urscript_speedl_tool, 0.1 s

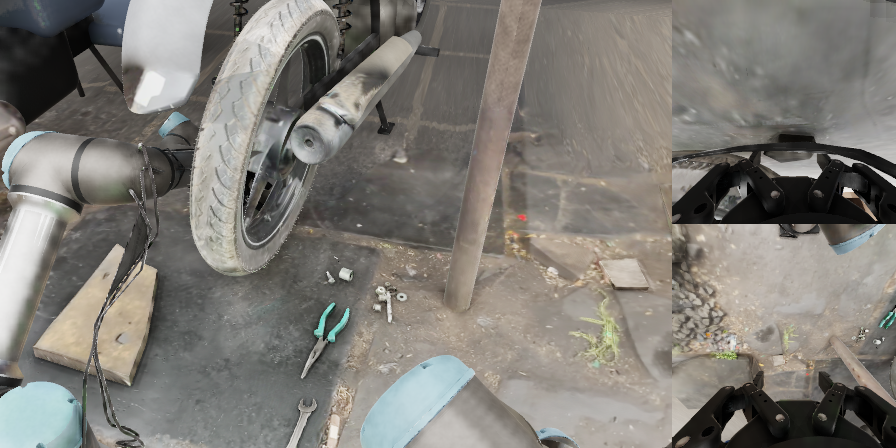R 529 502 597, 13 87 47, -97 1 25, 87. L -187 909 1228, 74 67 -10, 14 -1 99, 88. Camera 928, 0 63 78, 100 0 0

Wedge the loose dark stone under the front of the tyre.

speedl(in_tool([0.000, 0.000, 0.000, 0.00, 0.00, 0.00]), a=5) # right
rq_move(0) # right
speedl(in_tool([0.074, 0.008, -0.075, 0.04, -0.06, 0.02]), a=5) # left
rq_move(0) # left
